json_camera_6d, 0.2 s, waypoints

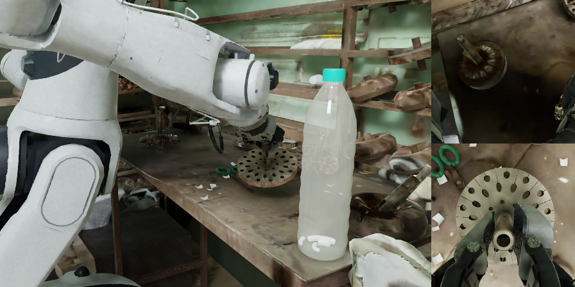R 105 2 812, 33 37 87, 92 11 -39, 17. L -155 -227 1401, 79 52 32, 24 23 -94, 120. Camera 313, 0 -97 -23
{"right": {"position": [0.105, 0.002, 0.812], "rotation": [0.236, -0.922, 0.306, 0.916, 0.105, -0.388], "gripper": 0.017}, "left": {"position": [-0.155, -0.227, 1.401], "rotation": [0.567, -0.822, -0.056, 0.238, 0.228, -0.944], "gripper": 0.120}}

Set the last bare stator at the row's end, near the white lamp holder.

{"right": {"position": [0.135, -0.001, 0.824], "rotation": [0.280, -0.917, 0.284, 0.877, 0.124, -0.465], "gripper": 0.000}, "left": {"position": [-0.155, -0.227, 1.401], "rotation": [0.567, -0.822, -0.056, 0.238, 0.228, -0.944], "gripper": 0.120}}
